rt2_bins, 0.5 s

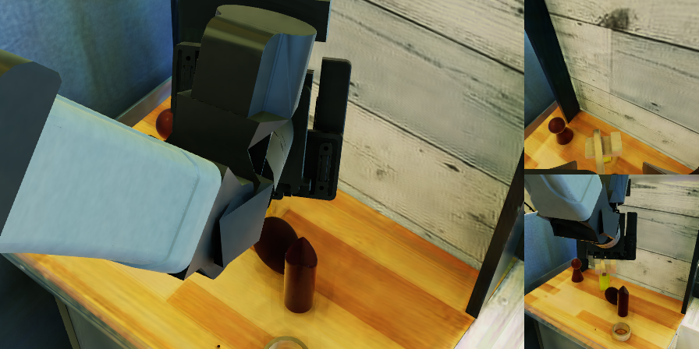R 385 120 132, 76 43 -48, 49 -87 0, 73. Camera 28 -160 627, 51 41 -76, 62 -78 0

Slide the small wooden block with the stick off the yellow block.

0 130 129 121 127 132 128 5
